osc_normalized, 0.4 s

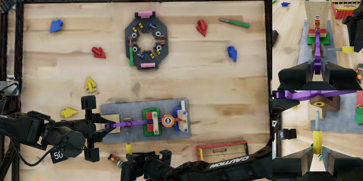R -158 38 73, 22 69 -69, 7 -71 -70, 16. L -62 94 94, 5 -78 -62, -100 -7 0, 10. Camera 3 -4 870, 5 3 -100, 0 -100 -3

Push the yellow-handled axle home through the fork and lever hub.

[0.000, 0.000, 0.000, 0.000, 0.000, 0.000, 1.00, 0.003, 0.016, -0.041, -0.070, -0.003, 0.001, 1.00]
